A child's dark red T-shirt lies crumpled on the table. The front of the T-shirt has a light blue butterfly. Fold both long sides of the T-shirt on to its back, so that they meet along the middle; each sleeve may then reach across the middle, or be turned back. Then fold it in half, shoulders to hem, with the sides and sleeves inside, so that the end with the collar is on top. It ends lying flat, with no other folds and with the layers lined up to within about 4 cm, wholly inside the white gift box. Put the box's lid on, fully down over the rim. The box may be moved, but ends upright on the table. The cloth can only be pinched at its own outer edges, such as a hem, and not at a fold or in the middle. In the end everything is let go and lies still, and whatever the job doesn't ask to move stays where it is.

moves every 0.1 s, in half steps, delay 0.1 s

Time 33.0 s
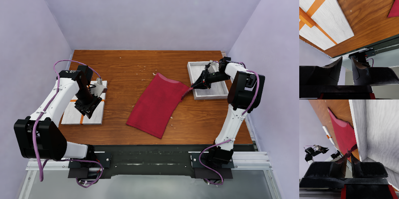C560 R565696384426564520560577477012 L427681328500600498586499449030

R543500490505500495490 L570506484501530498500
R544502486503500495490 L573506485503530497500
R540502485 L565504487503526497500
R530502489 L575506485501530498500
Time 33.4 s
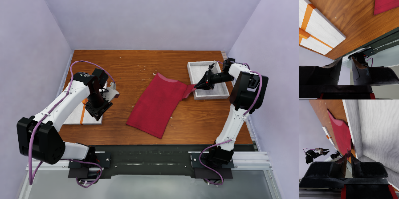C560 R571696383426564523560577478012 L439682325499600499572500431030

R519502492 L576508484501530498500
R511500495 L567508487501526498500
R509500496 L575512487500528498500
R509500496 L579514488498530499500
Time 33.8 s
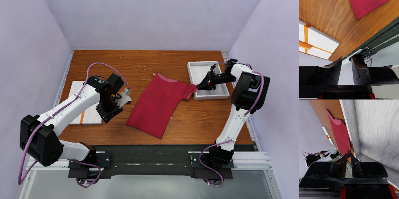C560 R572696383427564523560577478012 L449682323500600501560501420030

R510500498 L570512490498526499500
R510500498 L580508492500530498500
R510500500 L587502496501530496500
R509500502 L580500500501526496500
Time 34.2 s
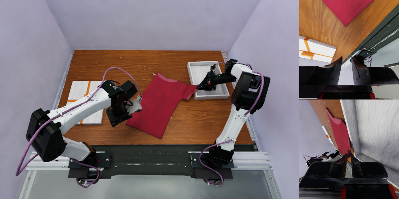C560 R572696382426564522560577478012 L458684319498600499544500410030

R507500503 L587504496501530496500
R505500503 L586506492501532496500
R503500503 L579504494501530496500
R503500503 L586504492499534496500
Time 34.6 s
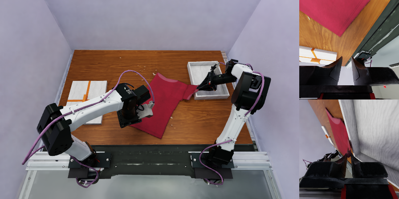C560 R573697382427565522561576478012 L472686317498600500526500404030

R501498504 L589504494499538496500
R501498504 L581502496499534496500
R501498504 L584506489499538496500
R501496504 L586506488499540496500
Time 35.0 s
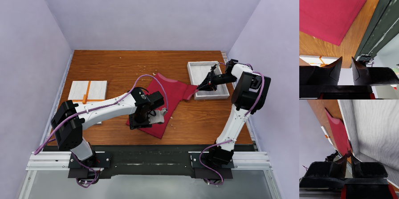C560 R573697382427565522561576478012 L483687316498600501510501400030

R501496504 L578504492499536496500
L584506489497540497500
L586506488498542499500
L576504491498536499500
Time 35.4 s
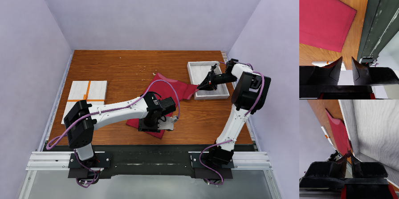C560 R574697382427565522561576478012 L494688315499600501493501400030

L578512484496542501500
L570518484496546501500
L557516489496538501500
L539530489496526501500
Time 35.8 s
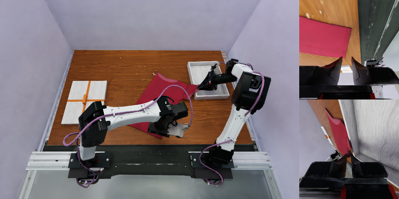C560 R574697382427565522561576479012 L505690313500600502474502403030

L525538494496514501500
L524542497496508499500
L520538497496506499500
L513538495496504501500
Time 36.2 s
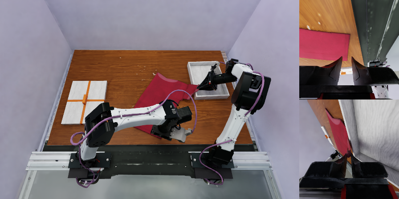C560 R574697382427565522561576479012 L509694312499600501467501406030

L507538494
L504538493
L503538493
L503536493
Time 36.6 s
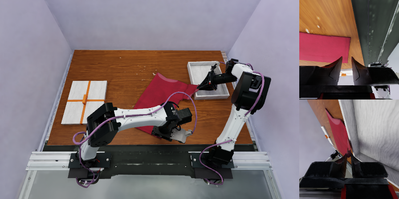C560 R574697382427565522561576479012 L510698313499600501467501406030

L503534495
L503534495
L503532493
L503526493
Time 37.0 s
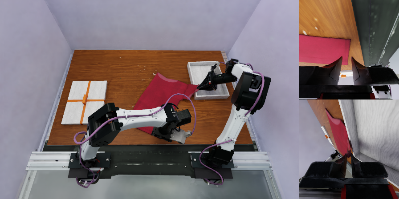C560 R574697382427565522561576479012 L510700313500600502467501406030

L503520493
L503516493
L501514494
L501516494494504501500
